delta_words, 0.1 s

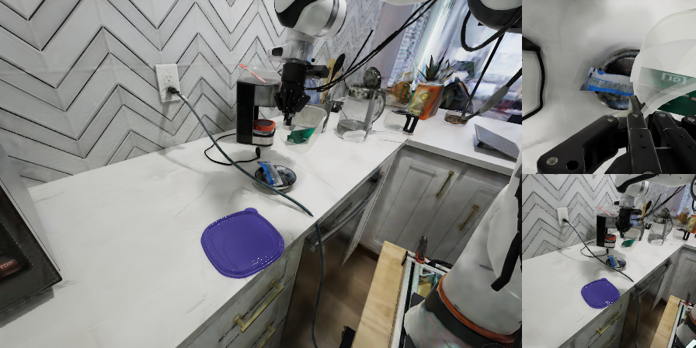R 97 229 683, -6 96 -28, 67 -17 -72, 6. Camera 408, 3 53 85, 100 -6 0

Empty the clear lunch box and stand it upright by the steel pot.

R right 26 up 3 away 33 tipaway 4 ccw 2 tipright 3 close 6
